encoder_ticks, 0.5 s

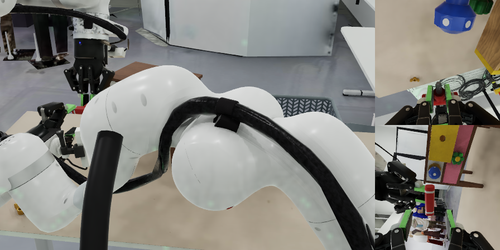R joints 69 41 6 -81 -95 93 -152, 455 233 212, 98 -20 0, -2 -9 -100, 50. L joints -23 18 6 -80 -7 79 -2, 529 217 219, -35 -2 -94, -21 -97 10, 18. Camera -410 -157 671, 88 12 -46, 13 -99 0
2838,2510,2120,1129,965,3110,323,50,1792,2254,2121,1133,1966,2945,2021,18

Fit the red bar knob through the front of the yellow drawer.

2811,2523,2100,1149,951,3151,315,27,1792,2254,2121,1133,1966,2945,2021,0
